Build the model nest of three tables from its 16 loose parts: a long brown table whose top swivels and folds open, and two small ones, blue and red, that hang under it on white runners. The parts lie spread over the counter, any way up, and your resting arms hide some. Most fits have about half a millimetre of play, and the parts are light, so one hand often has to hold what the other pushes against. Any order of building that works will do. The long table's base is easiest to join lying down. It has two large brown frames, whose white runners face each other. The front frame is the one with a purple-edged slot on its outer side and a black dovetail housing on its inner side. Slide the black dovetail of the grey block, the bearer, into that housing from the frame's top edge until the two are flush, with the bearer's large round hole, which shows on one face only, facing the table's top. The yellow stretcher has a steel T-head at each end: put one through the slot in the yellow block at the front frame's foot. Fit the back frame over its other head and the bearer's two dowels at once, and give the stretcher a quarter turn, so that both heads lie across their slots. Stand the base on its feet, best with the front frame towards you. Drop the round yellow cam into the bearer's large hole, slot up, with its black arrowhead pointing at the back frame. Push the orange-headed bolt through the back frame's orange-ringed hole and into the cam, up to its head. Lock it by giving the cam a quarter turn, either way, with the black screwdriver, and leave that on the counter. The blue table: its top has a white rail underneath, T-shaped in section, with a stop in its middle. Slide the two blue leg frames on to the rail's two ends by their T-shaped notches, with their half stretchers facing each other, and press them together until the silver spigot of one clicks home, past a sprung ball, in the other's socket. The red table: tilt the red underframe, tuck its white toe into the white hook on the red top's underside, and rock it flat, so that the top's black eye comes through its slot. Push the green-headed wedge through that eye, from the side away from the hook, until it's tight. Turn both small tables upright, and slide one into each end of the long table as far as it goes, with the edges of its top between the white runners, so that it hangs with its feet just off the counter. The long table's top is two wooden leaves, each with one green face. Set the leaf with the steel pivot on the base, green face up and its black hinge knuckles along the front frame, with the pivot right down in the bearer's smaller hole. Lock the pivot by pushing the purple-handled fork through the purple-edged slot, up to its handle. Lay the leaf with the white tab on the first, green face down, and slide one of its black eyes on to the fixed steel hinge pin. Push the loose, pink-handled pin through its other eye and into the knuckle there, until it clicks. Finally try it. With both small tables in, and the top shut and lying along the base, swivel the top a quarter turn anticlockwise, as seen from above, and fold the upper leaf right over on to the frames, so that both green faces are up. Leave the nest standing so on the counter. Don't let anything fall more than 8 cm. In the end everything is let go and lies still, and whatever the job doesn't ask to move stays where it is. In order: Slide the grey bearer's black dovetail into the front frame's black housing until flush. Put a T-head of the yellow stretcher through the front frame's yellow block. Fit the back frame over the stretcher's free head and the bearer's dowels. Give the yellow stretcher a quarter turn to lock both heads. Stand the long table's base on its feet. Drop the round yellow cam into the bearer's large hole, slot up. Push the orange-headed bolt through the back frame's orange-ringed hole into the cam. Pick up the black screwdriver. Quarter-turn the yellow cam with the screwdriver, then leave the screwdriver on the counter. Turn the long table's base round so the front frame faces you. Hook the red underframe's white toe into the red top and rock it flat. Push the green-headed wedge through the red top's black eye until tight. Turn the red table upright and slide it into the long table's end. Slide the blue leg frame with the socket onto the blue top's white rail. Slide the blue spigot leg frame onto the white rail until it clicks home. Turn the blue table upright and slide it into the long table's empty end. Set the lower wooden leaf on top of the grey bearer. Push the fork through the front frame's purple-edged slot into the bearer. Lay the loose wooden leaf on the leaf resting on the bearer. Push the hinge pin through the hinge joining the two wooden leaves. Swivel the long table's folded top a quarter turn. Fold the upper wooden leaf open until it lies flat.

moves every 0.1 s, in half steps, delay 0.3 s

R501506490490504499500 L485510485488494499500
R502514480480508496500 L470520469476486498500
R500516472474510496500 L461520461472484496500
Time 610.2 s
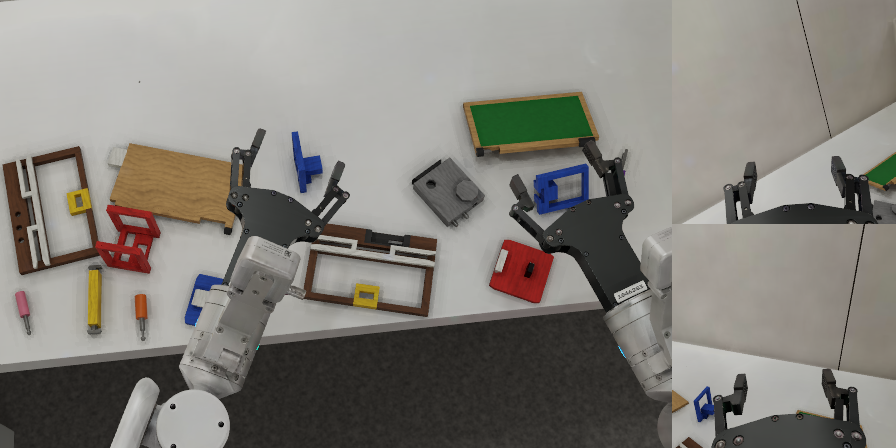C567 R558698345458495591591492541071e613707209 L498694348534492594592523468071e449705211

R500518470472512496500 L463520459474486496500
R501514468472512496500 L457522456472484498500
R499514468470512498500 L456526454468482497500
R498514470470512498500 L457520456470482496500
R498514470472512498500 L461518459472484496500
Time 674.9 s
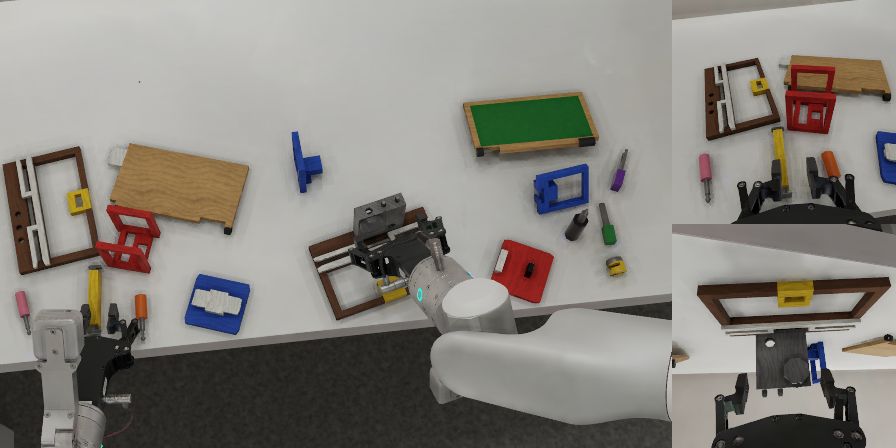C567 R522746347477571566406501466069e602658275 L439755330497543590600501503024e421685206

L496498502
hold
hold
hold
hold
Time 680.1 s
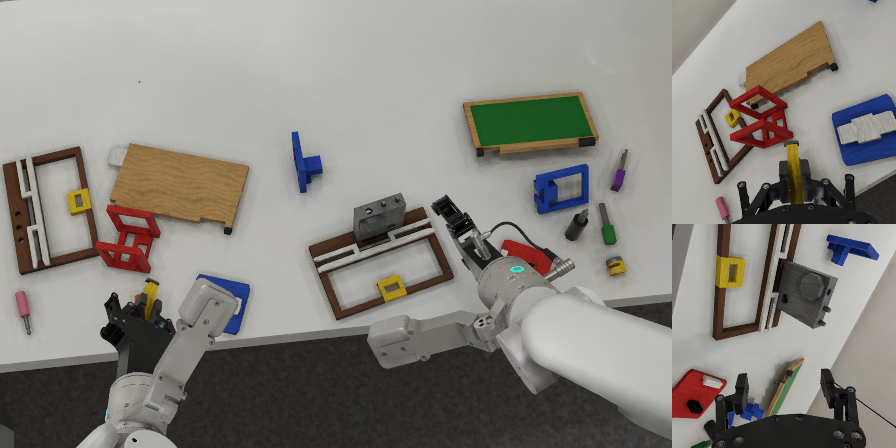C567 R540739345481573565454435560069e621674260 L455750330489557582579555472011e421681217

R514500495494522520500 L532492505492518519491
R510502495495516516500 L522494502493514517491
R506502497497508508500 L514494503495508510491
R504502496498508506500 L512496503497506508491
R506500497497510508500 L512498501497508510491
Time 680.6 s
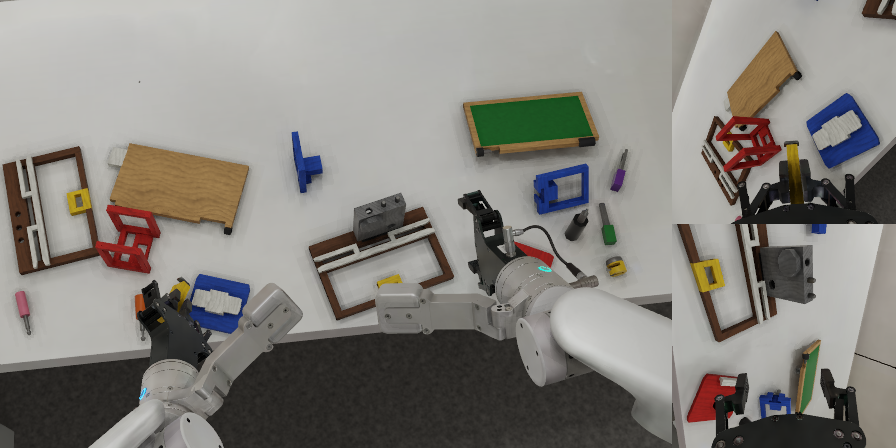C567 R544738344482574565482433572069e623679256 L463749331490563577558567454011e422678224

R506500497497512510500 L516498501495510510491
R506500497497512510500 L514496501495508510491
R506502497497510510500 L516496501495508510491
R502502496498506506500 L510498501498506506491
R502504498 L504498502
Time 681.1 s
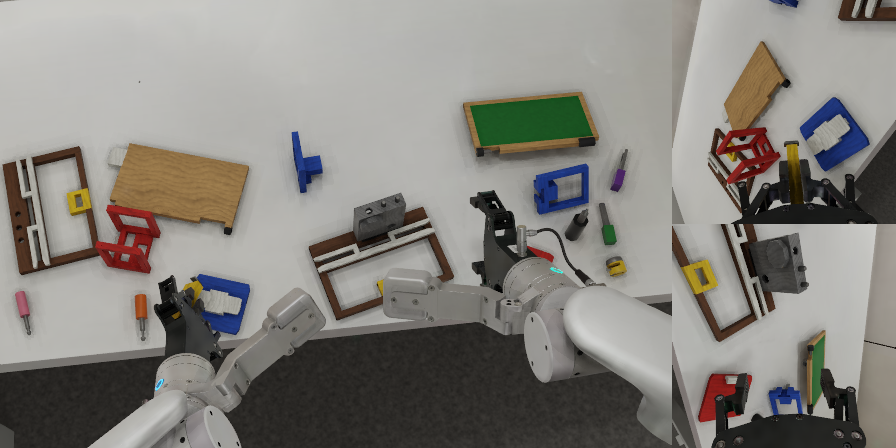C567 R546737344482574565494433574069e623681254 L467748331489565576549570447011e423677228

hold
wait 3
R506500497497512512500 L514498501493510511491
R514496495494524522500 L530498502488520523491
R519496493492528523500 L538492507488524525491
R517498493492528523500 L536492505488524525491
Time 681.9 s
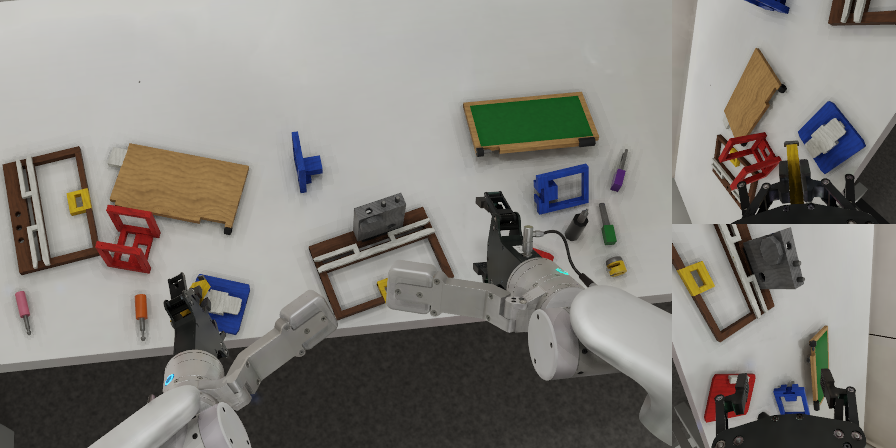C567 R547737344482574565502434576069e623683252 L469748331489566574543571443011e424675231

R515496493494528524500 L534490507490524527491
R515498491492528525500 L538492507490526525491
R515498491492528525500 L538492507488526525491
R517498493494528524500 L535492509488526525491
R515498491492528523500 L535490509488528525491
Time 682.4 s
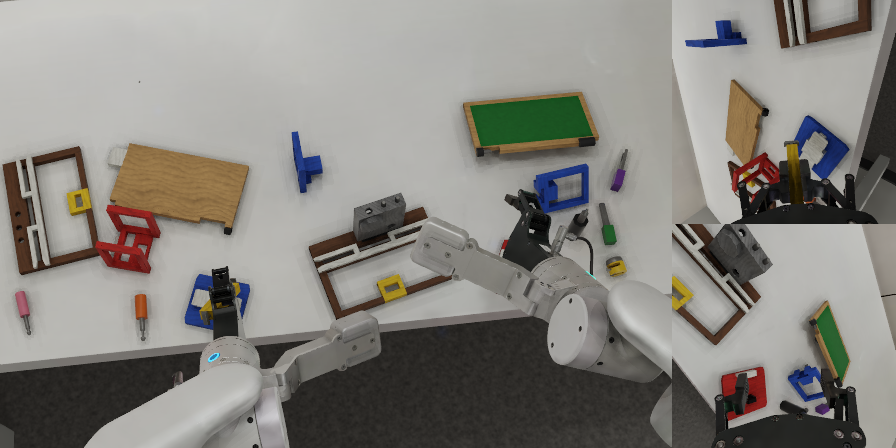C567 R552735343483574565534443575069e622689245 L478747331489572568512569429010e428667242

R515498491492528525500 L535492509488528523491
R515496493494530526500e461542461 L535492509490526523491
R515500491492530525500e455540460 L537494509490528523491
R513500491492528525500 L539494509488528523491
R515496493494528526500 L535492509488528523491
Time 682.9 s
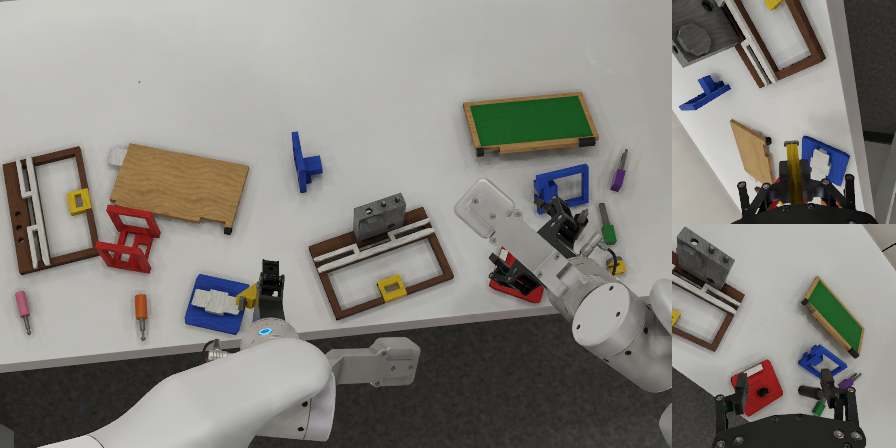C567 R557734342483574565564458565069e617698237 L487747332489578562480559422010e437656255

R515496493494528526500 L537494509488530521491
R513496493494530526500 L537496509488528521491
R515496493492530523500 L537496509488528521491
R513498491490530525500e337524461 L540496507488530519491
R505498488488530529500e338508475 L537496509488530519491
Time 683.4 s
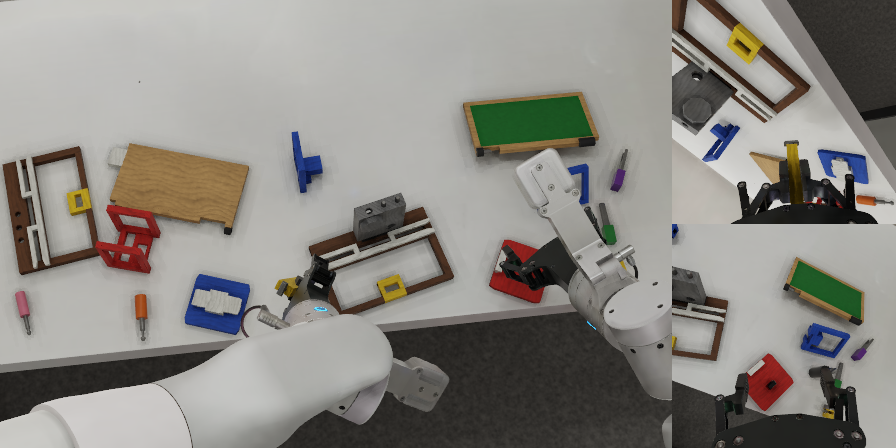C567 R562732341483574565586478547069e604706229 L497747333488583555449543425011e450646264

R495498492492520521500e395498487 L522498506493518511491
R484500495497506512500 L508496505
L498500502
hold
hold
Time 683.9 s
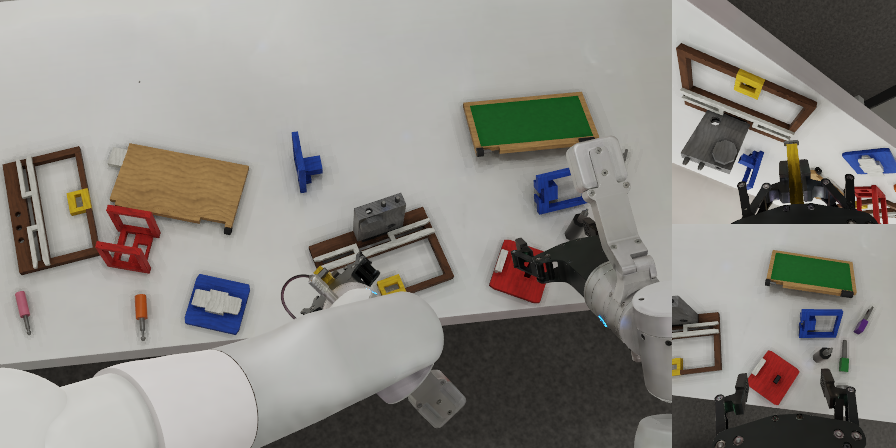C567 R565732340484575565596496528069e578710222 L506746334488586550429528435011e461641268

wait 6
L518504501496510506491
L536508503489522511491
L546508506489526515491
L541506509491526515491
L540506507491524513491e532524503
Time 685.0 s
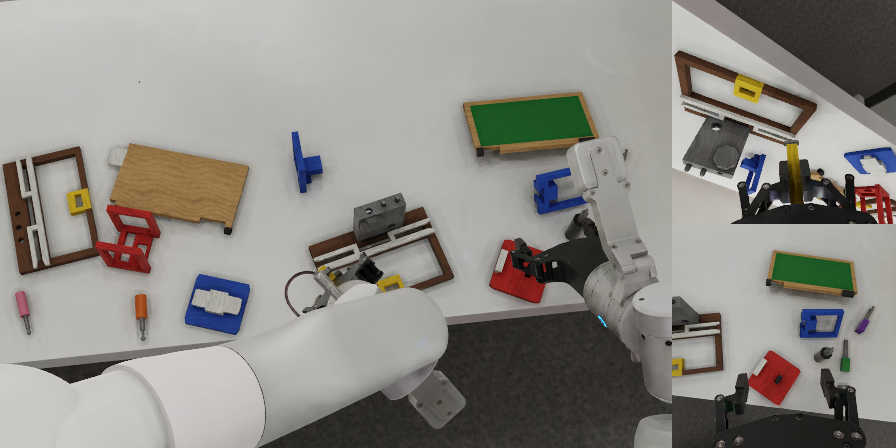C567 R565732340484575565596496528069e577710222 L508747334488587548425524438011e463642268

L532506505491520511491e520530500
L532510499492514505491
L520504500496508502491
L514502501498506502491
L514504501498508504491
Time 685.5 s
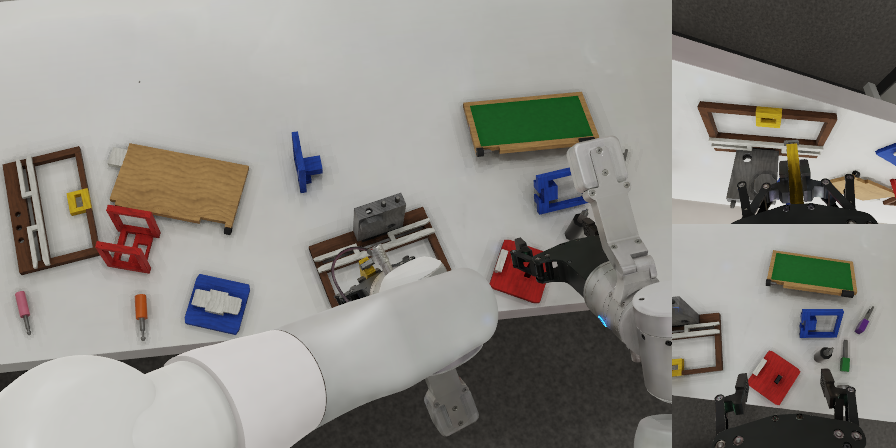C567 R565731340484575565596496528069e577710222 L517749335487590543411509455010e473645269

L516504499496510504491e506522498
L514504501496510504491e502526498
L516506499496506502491
L516506499496506504491
L512502499
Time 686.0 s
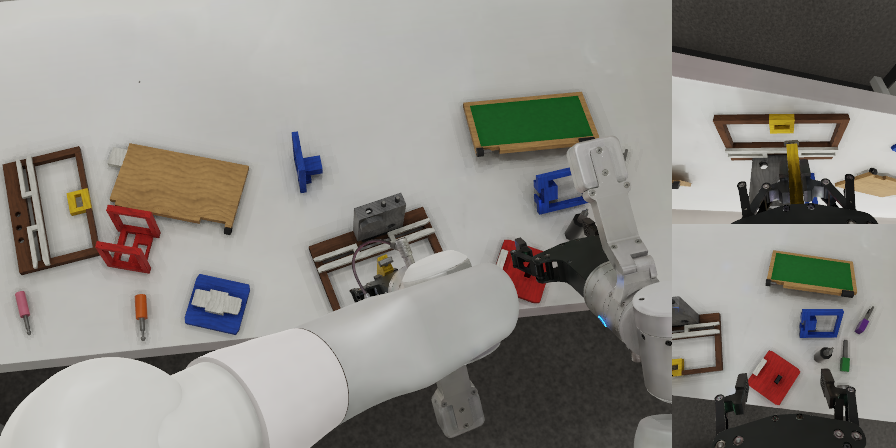C567 R565731340484575565596496528069e577710222 L521749335487590541407504462011e476647269

hold
hold
hold
L500506502
L500512502498502500491
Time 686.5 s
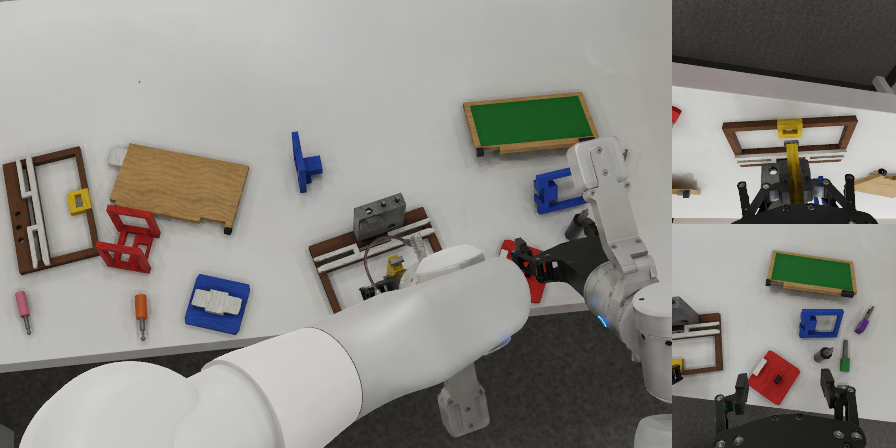C567 R565731340484575565596496528069e577710222 L523750335487591539406502466011e479649269

L500516502
L500516502
L500510502e494520498
L502504500e492516497
L500504496
L498500500
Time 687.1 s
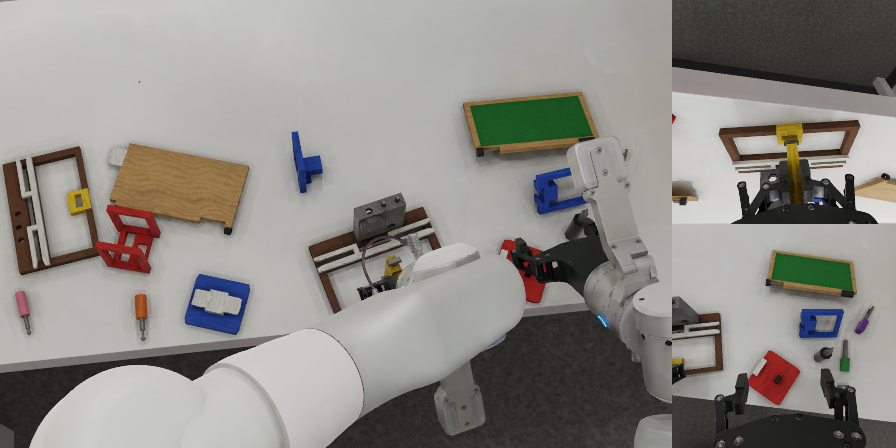C567 R565731340484575565596496528069e577710222 L523752336487591539406501467011e479651269

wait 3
L500500500500502500491
L502502500
hold
L502504500
L502504500e496518496
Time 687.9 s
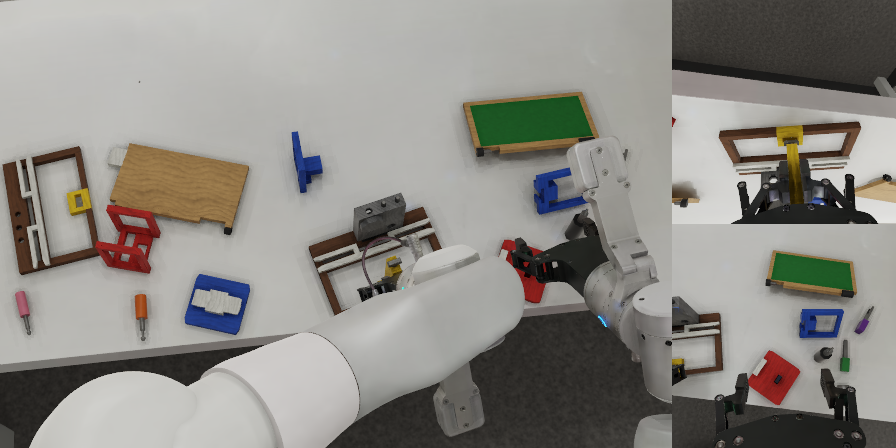C567 R565731340484575565596496528069e577710222 L523753336487591539406501467011e478653268

L502504498e494522496
L500506496
L500504498
L498504500
hold
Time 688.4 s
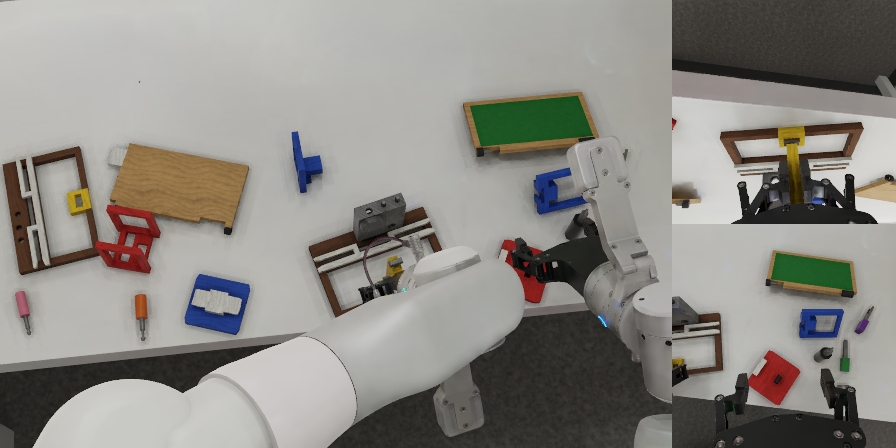C567 R565731340484575565596496528069e577710222 L523753336488591539405501467011e478656268

hold
L500502500
L500504500e496518496
Le496520496
L500510498
L500512500
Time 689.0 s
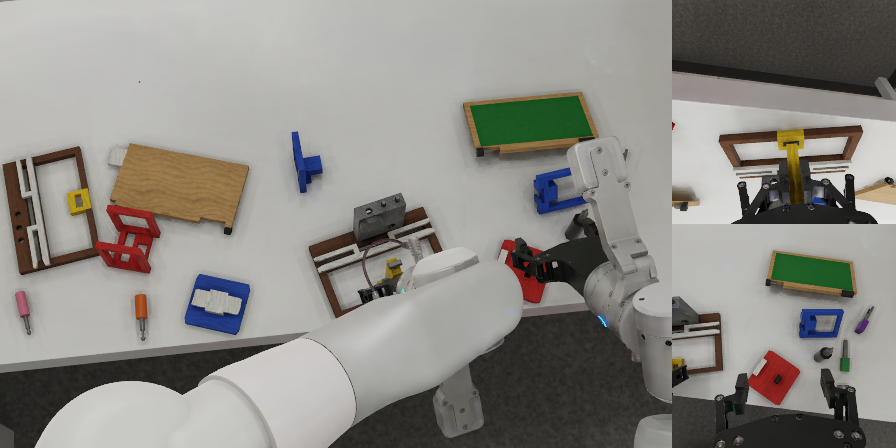C567 R565731340484575565596496528069e577710222 L523754336488591539405501468011e477656268

L502508498
L502504498
hold
hold
L500500500
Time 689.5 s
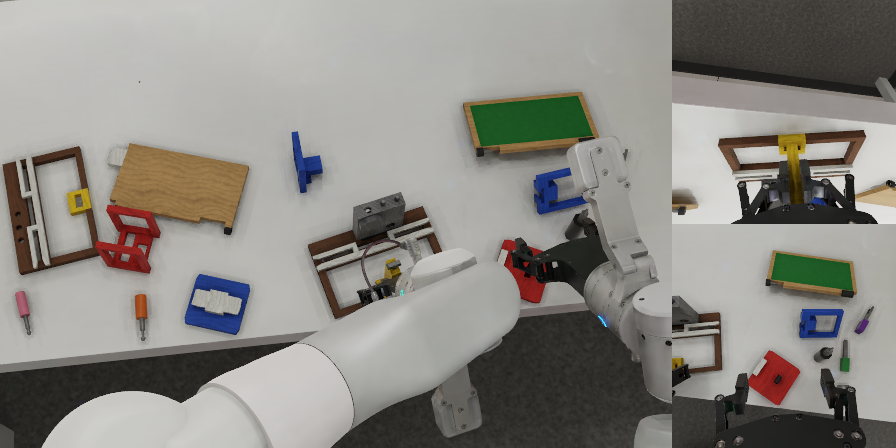C567 R565731340484575565596496528069e577710222 L523755336488591539406501467011e477659267

hold
L500498500
L500496498
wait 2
L498498502
L498498502
L498498502500498500515
L498498502500498500515
L500498502500500500512
hold
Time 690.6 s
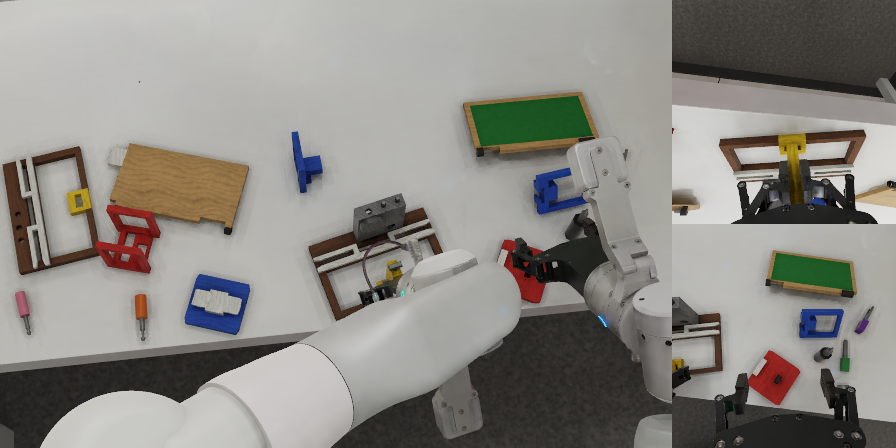C567 R565731340484575565596496528069e577710222 L523755336488591539406501467011e477659267

hold
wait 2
L502492496
L502484494
L503464486
L506448478
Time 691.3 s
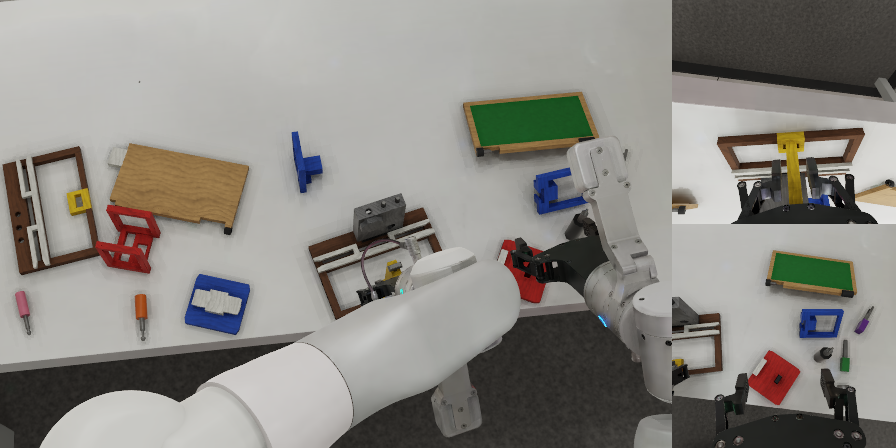C567 R565731340484575565596496528069e577710222 L523755336488591538406501467024e476658267

L492434475506488495529
L476430474511476489529
L461450481511470487519
L459468489511468485505
L455482490509466485500
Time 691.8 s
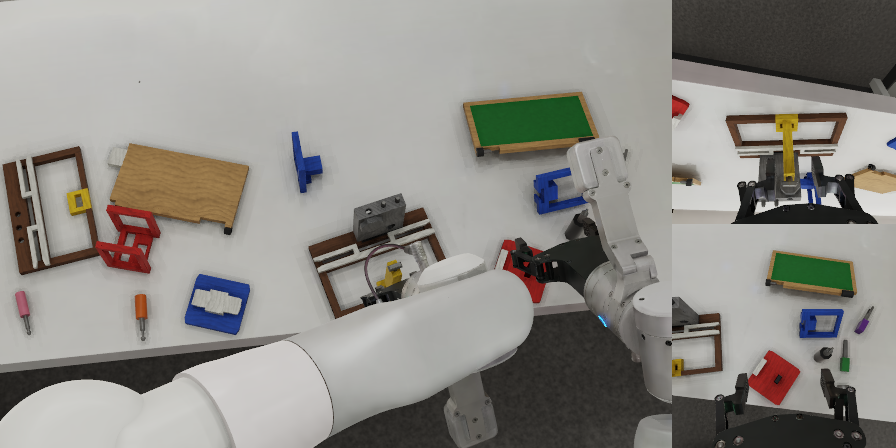C567 R565731340484575565596496528069e577710222 L523743331487591540408505461041e470653268

L454486492511466485500
L454492494511468485500e459488489
L454496494511468485500e459488489
L448494500511468485500
L450500496511468483500
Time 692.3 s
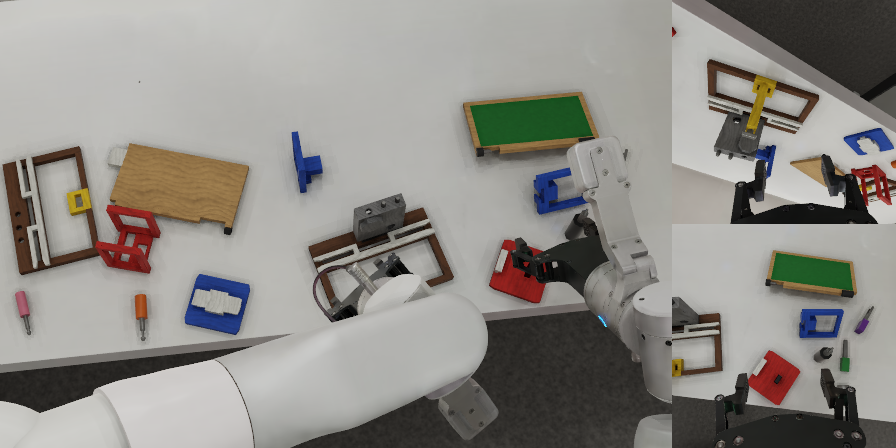C567 R565731340484575565596496528069e577710222 L512736329487588546426522436053e455650265

L452502496511468483500
L454502496511470483500
L452504496512468481500
L452506496510468481500
L452508496510468481500
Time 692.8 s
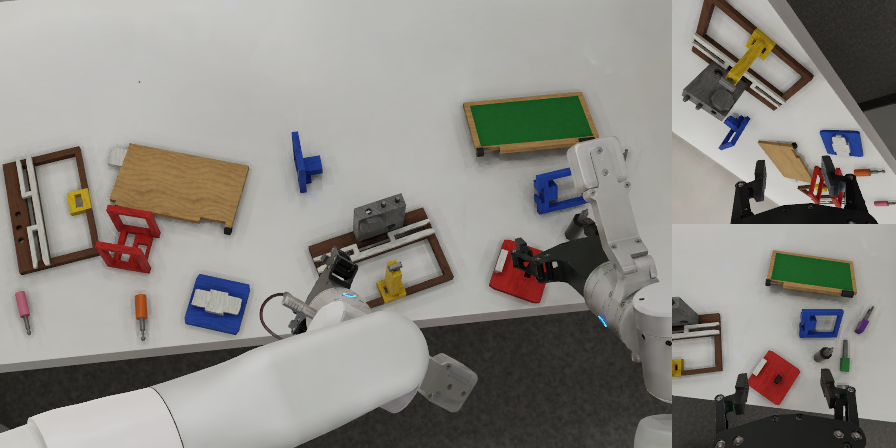C567 R565731340484575565596496528069e577710222 L500734329485584552452540422053e445652261

L452506498512468481500
L456508496510472481500
L462508497507478483500
L468508497507480487500
L482508497502488494500
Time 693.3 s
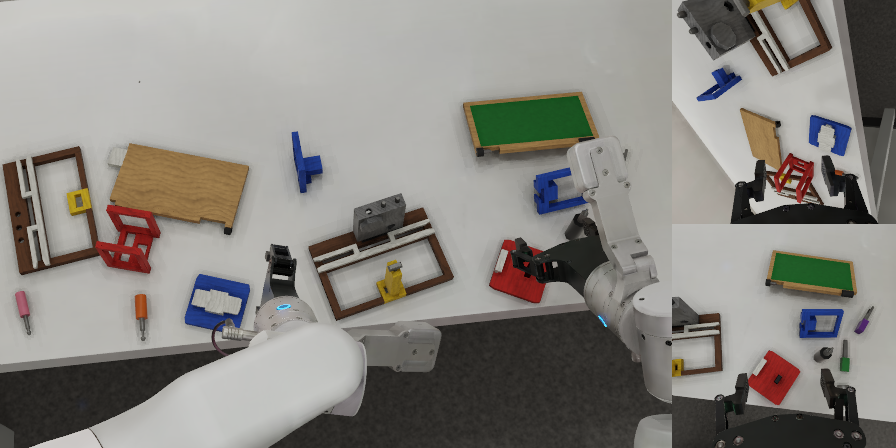C567 R565731340484575565596496528069e577710222 L488734330484581557483554418053e435659253

L488508497502492494500
L484504499505490492500
L480506496502490494500
L484506499502490494500
L486504499504490494500e494526479
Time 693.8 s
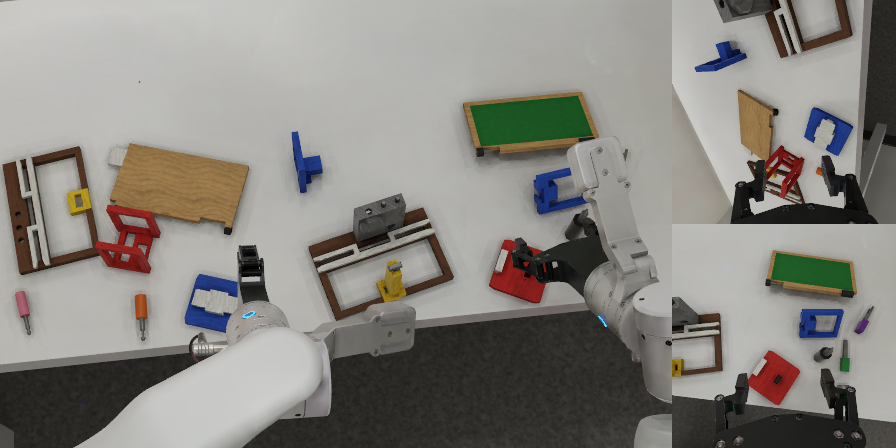C567 R565731340484575565596496528069e577710222 L482735330484579559499560420053e431665247

L484506497502490494500
L488508495500494494500
L494504498
L498502498
hold
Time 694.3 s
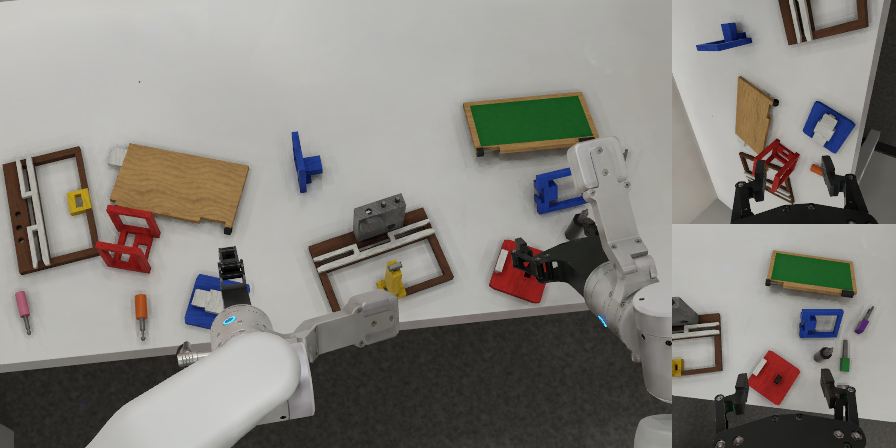C567 R565731340484575565596496528069e577710222 L479735330484578560509562422053e429670243

hold
L480504500505488490500
L460506503510474481500
L448512500512468479500
L450514500512470479500
L452516500510472477500
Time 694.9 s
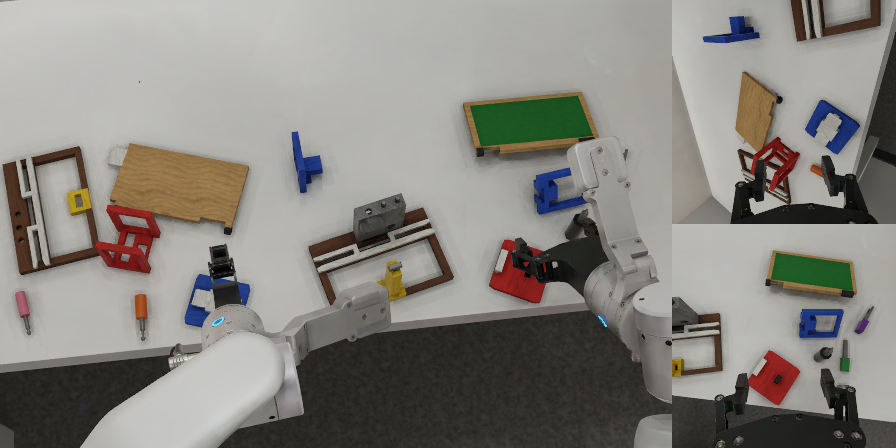C567 R565731340484575565596496528069e577710222 L476735331484577562517564425053e429672239

L450514504512472477500
L448516504512470477500
L452518502512470475500
L454518504512472475500
L452518504510474475500
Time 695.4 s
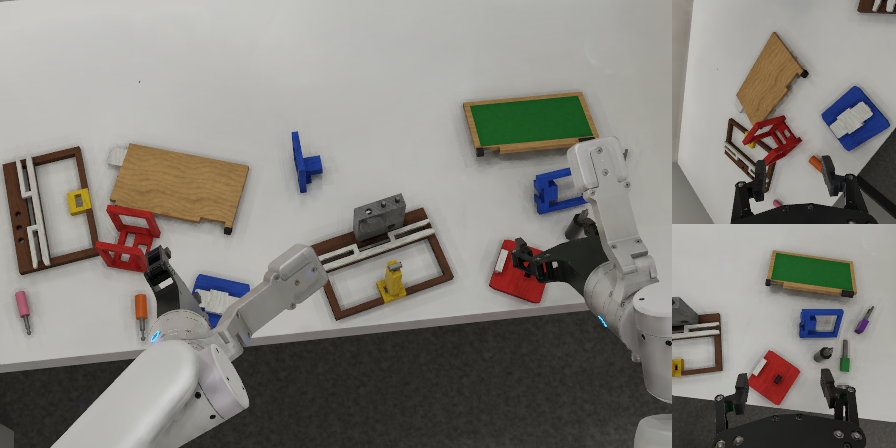C567 R565731340484575565596496528069e577710222 L463737333482572567549565442053e428684227

L452518504512474473500
L451516506512472475500e531538464
L451520506512472475500
L453518510512474473500
L449522508512474473500
